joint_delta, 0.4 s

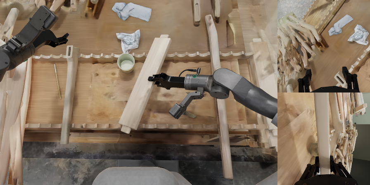R joints 109 54 -127 -107 -2 -25 0, 418 -18 126, 21 88 -42, 18 39 90, 21. L joints 26 110 -47 -106 -71 46 -18, 535 302 315, 81 -21 -54, -52 -68 -51, 72. Camera 164 -5 824, 28 6 -96, 2 -100 -5

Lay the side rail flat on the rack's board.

R546524509364599736567479 L500500500500500500500501
